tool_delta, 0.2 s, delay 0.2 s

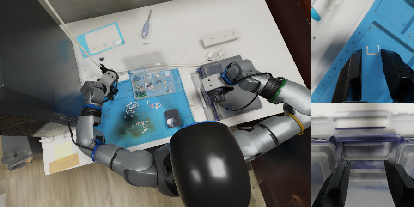R 252 630 201, -8 100 -4, -26 2 97, 42. L -184 697 219, 27 91 30, 77 -2 -64, 22. Camera 709, 0 98 21, 100 0 0

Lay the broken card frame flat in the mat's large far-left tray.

R500500500500500500499 L498497500501499500499
